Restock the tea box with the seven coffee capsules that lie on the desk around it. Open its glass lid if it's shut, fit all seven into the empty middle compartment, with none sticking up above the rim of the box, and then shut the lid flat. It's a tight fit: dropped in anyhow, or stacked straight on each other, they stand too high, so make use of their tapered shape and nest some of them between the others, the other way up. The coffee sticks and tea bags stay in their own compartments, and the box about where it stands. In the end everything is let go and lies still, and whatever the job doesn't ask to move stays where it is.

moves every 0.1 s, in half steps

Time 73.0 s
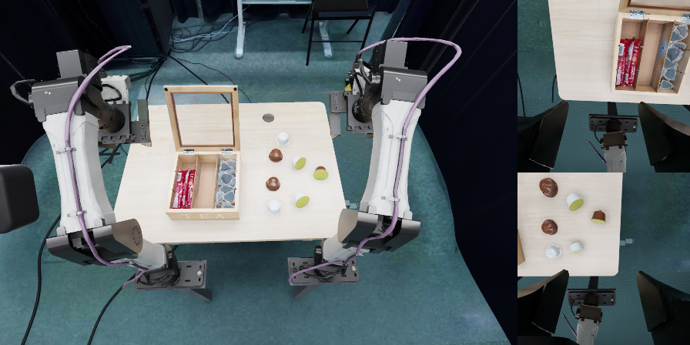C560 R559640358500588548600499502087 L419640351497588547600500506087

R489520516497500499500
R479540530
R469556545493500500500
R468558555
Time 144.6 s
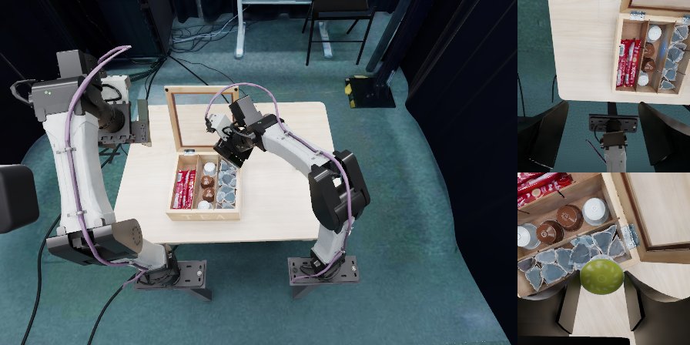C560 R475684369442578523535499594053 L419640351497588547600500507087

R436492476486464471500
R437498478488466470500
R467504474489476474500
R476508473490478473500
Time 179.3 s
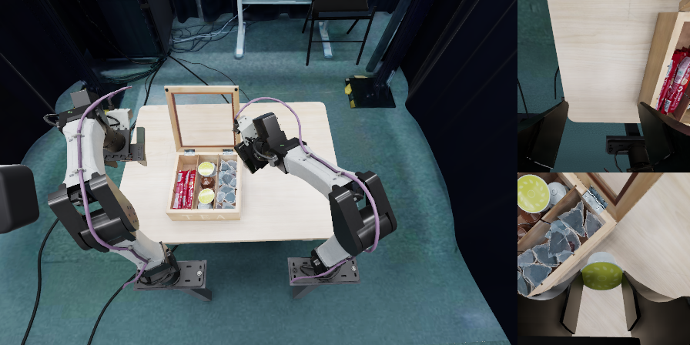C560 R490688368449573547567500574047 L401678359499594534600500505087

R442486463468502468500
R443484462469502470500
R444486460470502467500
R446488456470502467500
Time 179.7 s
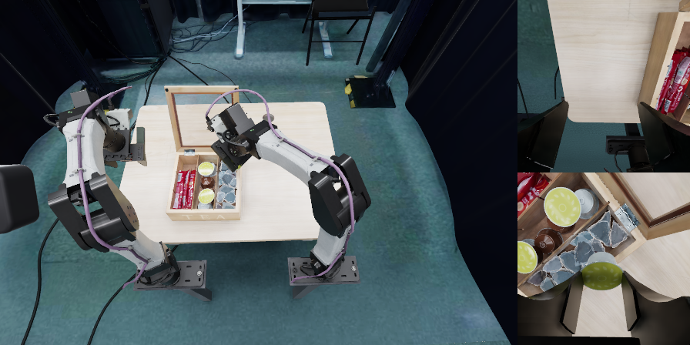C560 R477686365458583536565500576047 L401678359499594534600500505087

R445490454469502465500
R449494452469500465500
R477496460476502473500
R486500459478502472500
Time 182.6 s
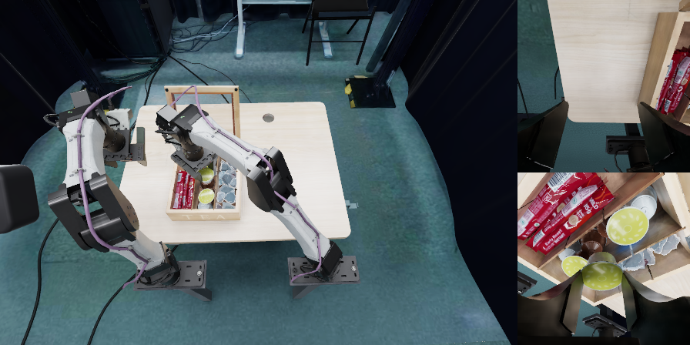C560 R457692354489599508564501577047 L401678359499594534600500505087

R484514493498520523500
R470488509506516529500
R470472516510508527500
R472476515509504522500
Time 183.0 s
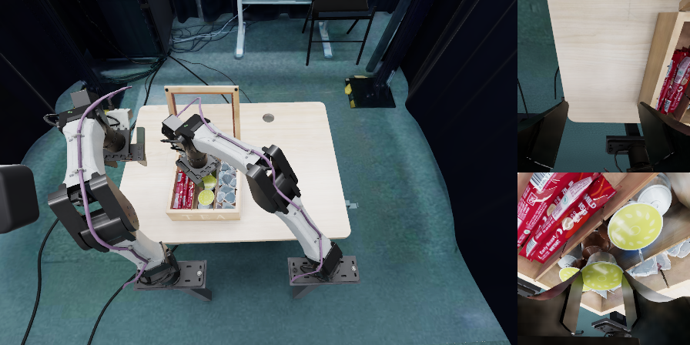C560 R457697353488599508569503572047 L401678359499594534600500505087

R476478515507502519500
R480480513506502517500
R480484513506502517500
R480490513506502517500
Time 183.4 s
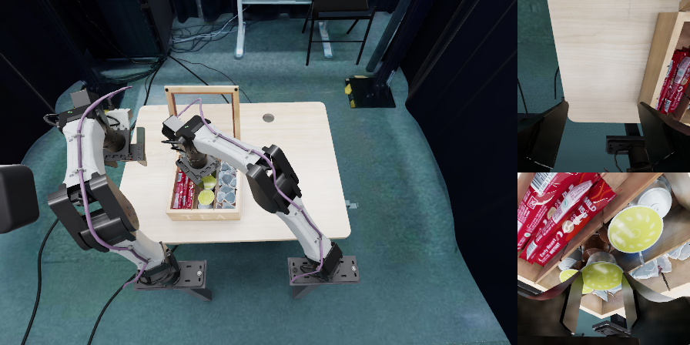C560 R457698353487599509569503572047 L401678359499594534600500505087

R480494513506502517500
R480494513505502516500
R480494513504502514500
R480494513502500515500
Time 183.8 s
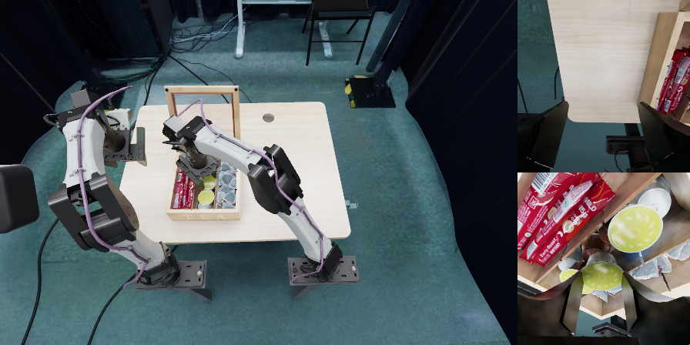C560 R457698353486599509569503572047 L401678359499594534600500505087

R480494513502500515500
R480494513504500514500
R480494513504500514500
R479494511503500512500
R479494511503500512500
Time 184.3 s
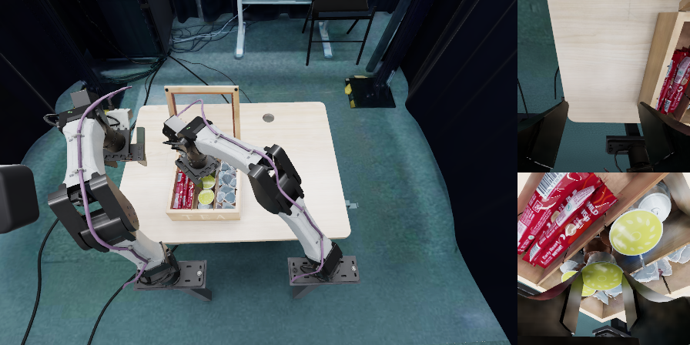C560 R455697353482598511569505572047 L401678359499594534600500505087

R485494507501500509500
R498496501
R506496499
R509496499
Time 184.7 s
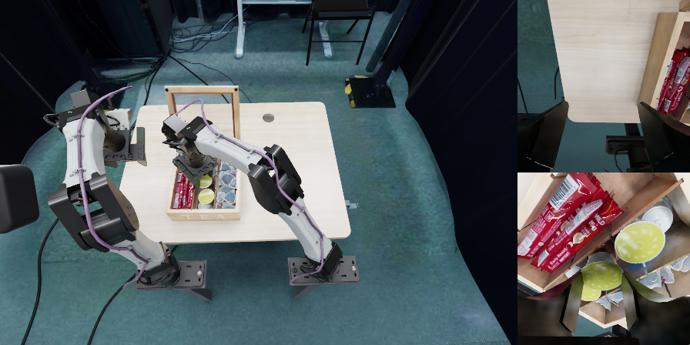C560 R453697354478597511568507573047 L401678359499594534600500505087

R509496499
R509496499
R508496497
R506496499
R505496497
R505496497
R505496497
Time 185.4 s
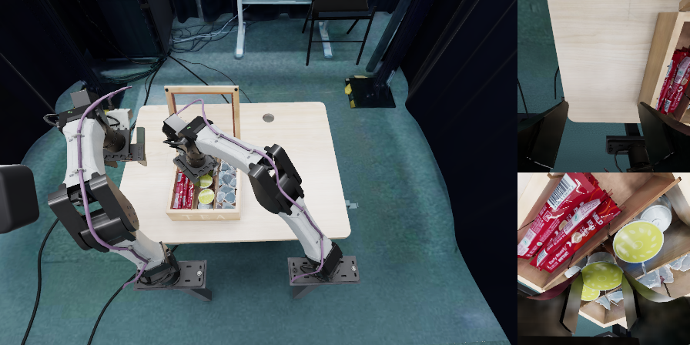C560 R454697354479597511569507572047 L401678359499594534600500505087

R503496498
R503496501
hold
R499496503
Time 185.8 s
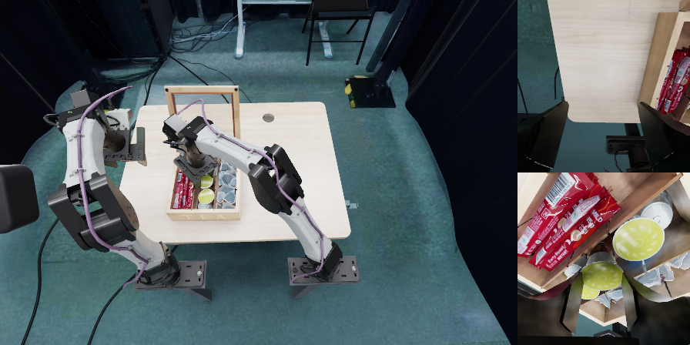C560 R454697354480597510569507572047 L401678359499594534600500505087

R499496503
R499496503
R498500504
R497504507
R497508507
R496512505
R496514505
R495516503
R497516502
R497516502
R497514502501500502515
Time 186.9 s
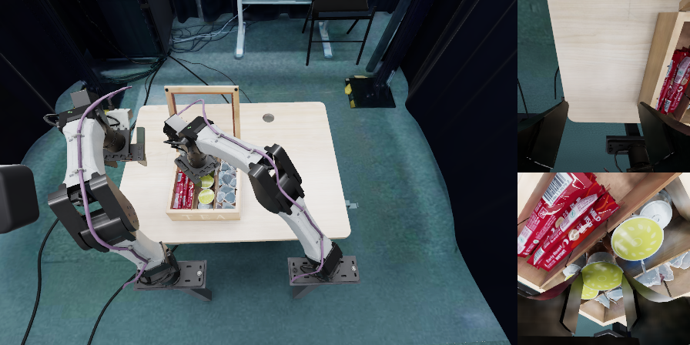C560 R455698354480598510569507572049 L401678359499594534600500505087

R495512503501500502515
R495512503501500502511
R493508504
R495506503
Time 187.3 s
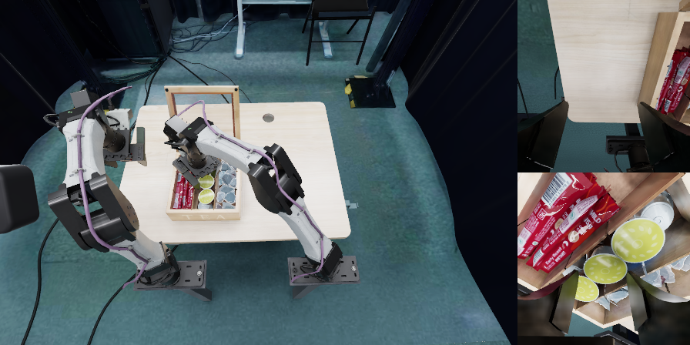C560 R455699354480597510569507572061 L401678359499594534600500505087

R497504502
R498504501
hold
hold
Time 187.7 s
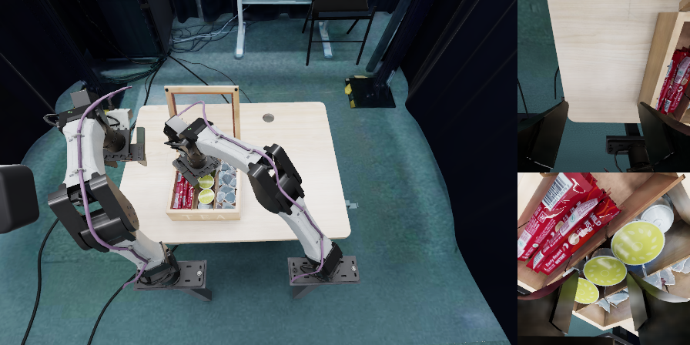C560 R454699354479597510569507572061 L401678359499594534600500505087

hold
R498502501
R496502500
R496500500
R494500501
R492500503
R492500503
R494498501
R496500500
R497492499
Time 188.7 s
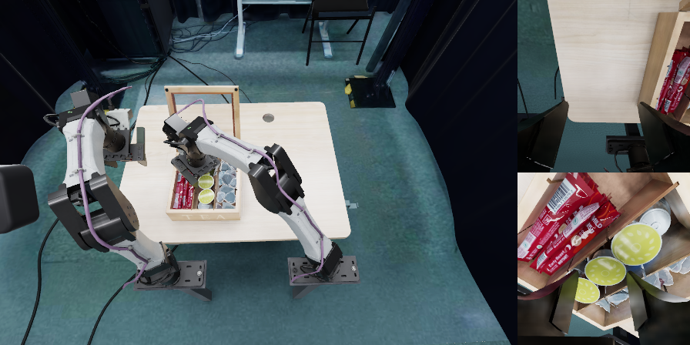C560 R453697355477597512569507572061 L401678359499594534600500505087

R497486499
R506474494497498495500
R511462491495498492500
R523454483494498490511
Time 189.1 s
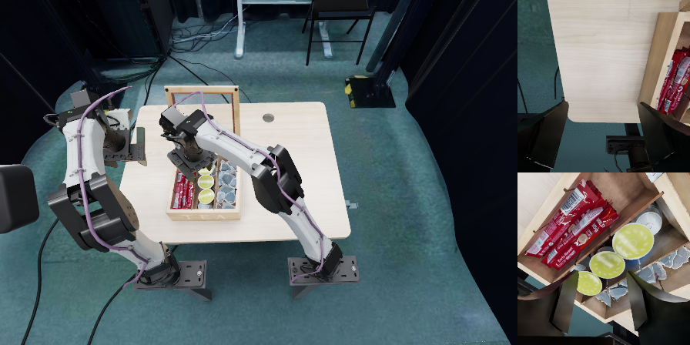C560 R451690356474596514569508572063 L401678359499594534600500505087

R531452478494500490511
R535480476490500487507
R529490479491498489500
R518488487496498493500
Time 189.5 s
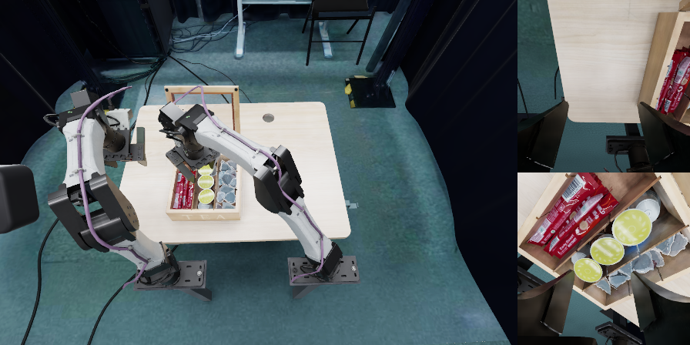C560 R454687354477597512569507572072 L401678359499594534600500505087

R514490492
R510490494
R508490495
R507490496
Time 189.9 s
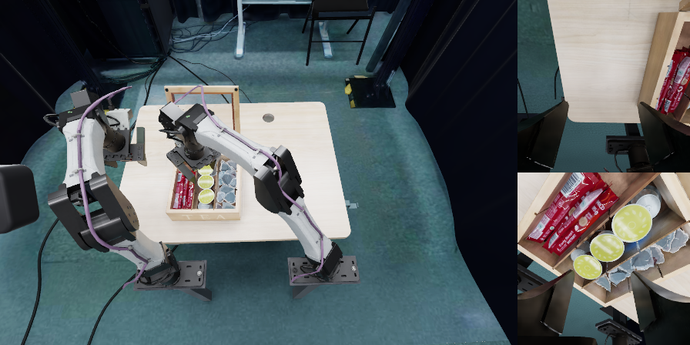C560 R455686354478597511569507572072 L401678359499594534600500505087

R505492497
R503496498
hold
hold
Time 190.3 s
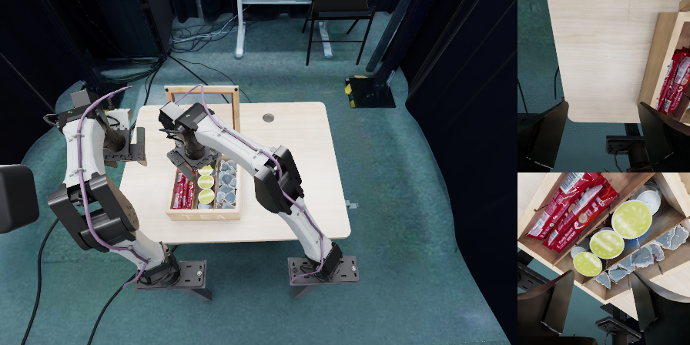C560 R455686353479597510569507572072 L401678359499594534600500505087

hold
hold
R521490515511498510500
R542482530519498519500
R556472545527498528500
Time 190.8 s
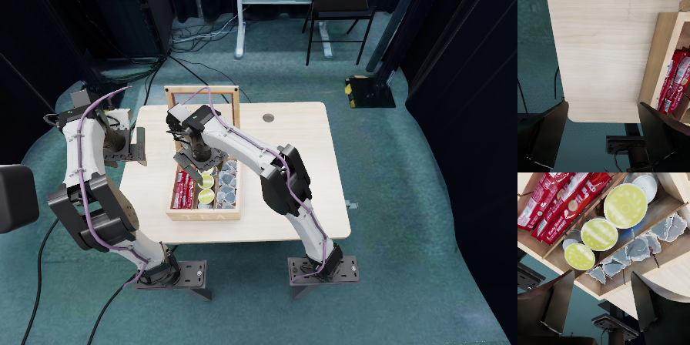C560 R462686353479597511569506572072 L401678359499594534600500505087

R544456567537496540500
R529458574542494545500
R522466573539490544500
R516468575539488544500
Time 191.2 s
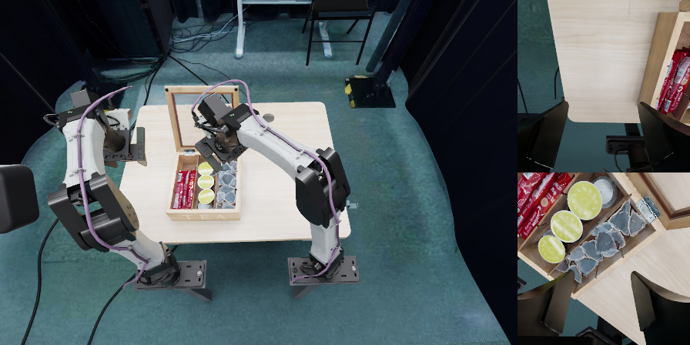C560 R474680361465590526569506573072 L401678359499594534600500505087

R514464576538488545500
R514458576538488545500
R513452577539486547500
R508448577539484547500
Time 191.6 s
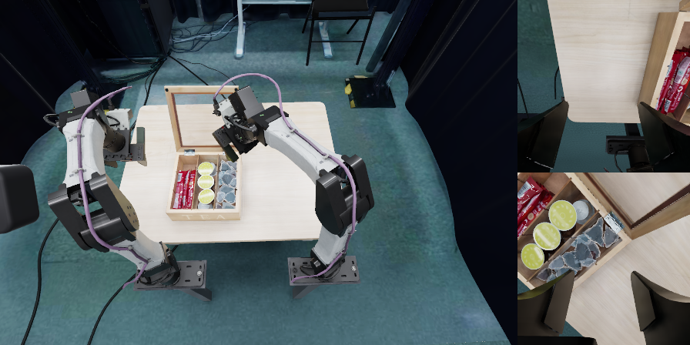C560 R482676371450578538567507574072 L401678359499594534600500505087

R508448577539484547500
R504446578541482547500
R501444577541482547500
R498438579541482547500
